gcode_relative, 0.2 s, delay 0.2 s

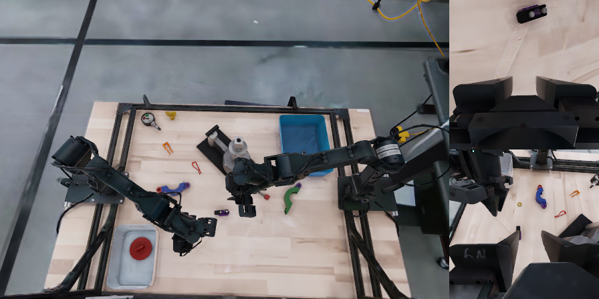R -48 7 163, -5 61 -79, 100 9 1, 36. L -153 92 79, -4 -51 -86, -12 -85 51, 28. Camera -297 23 1031, 42 1 -91, 3 -100 1

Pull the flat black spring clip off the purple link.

T1 G91 G1 X-3.4 Y0.6 Z-11.3 A0.4 B0.0 C0.0 S35.6
T2 G91 G1 X8.5 Y-3.6 Z-4.9 A-0.7 B-1.9 C-0.9 S27.1
